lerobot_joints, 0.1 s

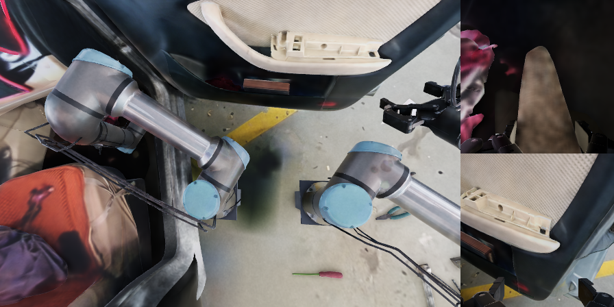R joints -35 4 -135 -95 62 -158, 251 -294 755, 73 22 -64, 33 -94 5, 87. L joints -30 -146 -106 25 79 -160, 521 743 338, 50 50 -71, 62 -78 -11, 72. Camera 24 6 1220, 20 18 -96, 3 -98 -18
{"right_j1.pos": -35.5, "right_j2.pos": 3.6, "right_j3.pos": -134.8, "right_j4.pos": -95.3, "right_j5.pos": 62.1, "right_j6.pos": -157.6, "right_grip.pos": 100, "left_j1.pos": -29.8, "left_j2.pos": -145.8, "left_j3.pos": -105.8, "left_j4.pos": 25.3, "left_j5.pos": 79.3, "left_j6.pos": -160.1, "left_grip.pos": 82}

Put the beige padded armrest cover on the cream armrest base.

{"right_j1.pos": -35.5, "right_j2.pos": 3.6, "right_j3.pos": -134.8, "right_j4.pos": -95.3, "right_j5.pos": 62.1, "right_j6.pos": -157.6, "right_grip.pos": 100, "left_j1.pos": -29.9, "left_j2.pos": -145.5, "left_j3.pos": -106.1, "left_j4.pos": 25.4, "left_j5.pos": 79.3, "left_j6.pos": -160.1, "left_grip.pos": 58}
